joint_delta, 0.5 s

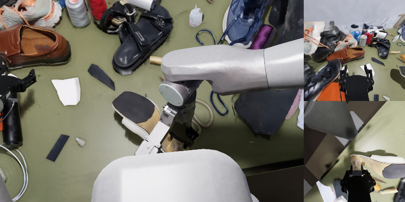R joints 90 25 -114 -107 21 29 65, 245 -65 112, -27 0 -96, 67 71 -19, 33. L joints 4 15 -23 -116 15 56 -54, 459 328 165, 76 -23 -60, -28 -96 1, 70. Camera 60 31 1064, 30 -4 -95, -12 -99 0

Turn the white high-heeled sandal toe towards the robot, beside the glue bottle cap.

R514498492492449422490467
